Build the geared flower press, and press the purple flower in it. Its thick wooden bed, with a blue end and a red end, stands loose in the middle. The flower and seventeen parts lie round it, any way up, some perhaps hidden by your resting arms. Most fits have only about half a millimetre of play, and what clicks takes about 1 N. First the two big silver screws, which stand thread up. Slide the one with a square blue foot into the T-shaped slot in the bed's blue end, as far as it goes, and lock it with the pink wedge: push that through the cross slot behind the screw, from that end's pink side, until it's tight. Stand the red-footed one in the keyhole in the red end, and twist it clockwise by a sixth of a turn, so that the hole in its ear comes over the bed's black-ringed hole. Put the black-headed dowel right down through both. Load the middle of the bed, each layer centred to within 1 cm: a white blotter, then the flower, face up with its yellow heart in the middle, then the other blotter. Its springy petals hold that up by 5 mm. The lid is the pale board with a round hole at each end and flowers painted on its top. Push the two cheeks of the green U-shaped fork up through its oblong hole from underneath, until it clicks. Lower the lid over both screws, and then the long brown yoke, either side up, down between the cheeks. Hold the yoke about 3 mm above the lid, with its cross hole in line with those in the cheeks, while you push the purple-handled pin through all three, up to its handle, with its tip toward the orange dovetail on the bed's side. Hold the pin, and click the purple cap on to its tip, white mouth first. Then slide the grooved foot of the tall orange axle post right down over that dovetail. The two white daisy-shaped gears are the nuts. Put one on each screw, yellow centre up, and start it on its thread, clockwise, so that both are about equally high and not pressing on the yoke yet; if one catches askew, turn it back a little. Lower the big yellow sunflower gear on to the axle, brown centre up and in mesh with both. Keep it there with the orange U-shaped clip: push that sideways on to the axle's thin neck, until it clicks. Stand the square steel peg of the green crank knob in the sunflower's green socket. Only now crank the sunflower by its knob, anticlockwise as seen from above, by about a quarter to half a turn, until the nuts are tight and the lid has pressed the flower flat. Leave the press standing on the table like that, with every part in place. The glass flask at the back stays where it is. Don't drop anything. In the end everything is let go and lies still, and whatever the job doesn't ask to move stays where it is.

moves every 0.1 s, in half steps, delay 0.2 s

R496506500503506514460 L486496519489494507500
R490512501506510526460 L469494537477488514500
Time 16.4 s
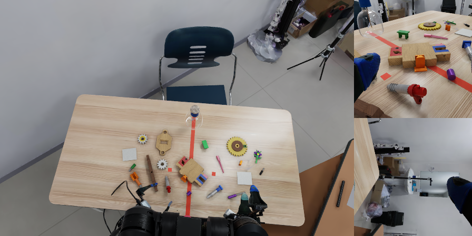C564 R569748300499512599509401512094e546715205 L488789301579487561561502421094e444740244

R482528504506516548474 L442480565464478523500
R476538504508518566493e516512505 L425480583451472532500
R468546505498512572500e538506501 L420468591449470535500
R466550505490502569500 L422468593447470537500
R466548505482492564500 L426466597449470535500
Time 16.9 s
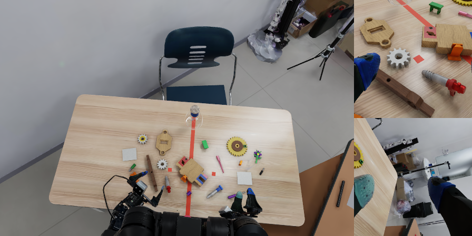C564 R564756300508510599552415505055e547717206 L473787319561530574579491439094e439735243

R466548505473482561500 L427462603451472534500
R464546505464470547500e575500511 L443462587466480527500e472504597
R462546507459462538500e586506520 L458462574482486520500
R464546507456452520500 L481482538489494511500
R468546507457448508500 L494490519
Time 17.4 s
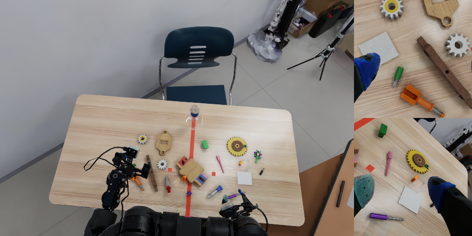C564 R553770300479538590583458537055e561719209 L457780337531572563593492463094e433735255

R470544507457448492500 L501496506
R470544505456446482500
R468540505459448471500 L498504498
R472538506465450463500e559536603 L498502498
R470536507466452459500e544540615
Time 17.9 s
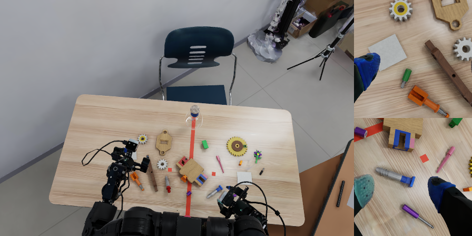C564 R547782300452573549552478583055e579727225 L456779339529573562593494464094e432735260

R474538506468452453500
R471536511472458450500
R477536510475460444500
R479540510480468452500
R481544508484476459500
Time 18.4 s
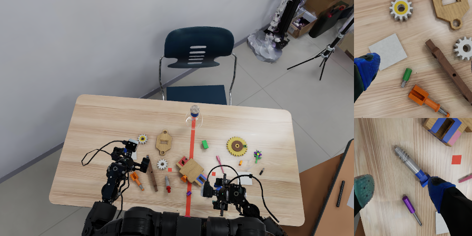C564 R542792300480598508510494599055e584736252 L456779339529573562593494464094e432735260

R492540503488486473500
R490532499493490487500e485500539
R500518500497496492500e500494524
R502506500
hold
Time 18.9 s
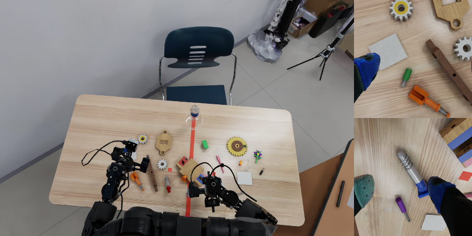C564 R539800301502600498495502600055e576741268 L456779339529573562593494464094e432735260

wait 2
R498506498
R500512498
R502514496498502500500
R499512494e514486521
R500514496e516482527
